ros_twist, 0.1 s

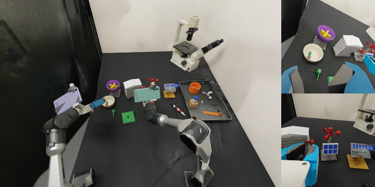R 540 -28 134, 93 13 -33, 13 -99 -1, 21. L 359 264 261, 85 -16 -51, 9 -90 43, 125. Camera -112 -6 858, 66 1 -75, 1 -100 -1

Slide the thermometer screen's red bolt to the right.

right_twist: {linear: {x: 0.011, y: -0.004, z: -0.002}, angular: {x: 0.00, y: 0.00, z: 0.00}}
right_gripper: {position: 0.020}
left_twist: {linear: {x: -0.032, y: 0.000, z: 0.012}, angular: {x: -0.01, y: -0.05, z: 0.02}}
left_gripper: {position: 0.126}
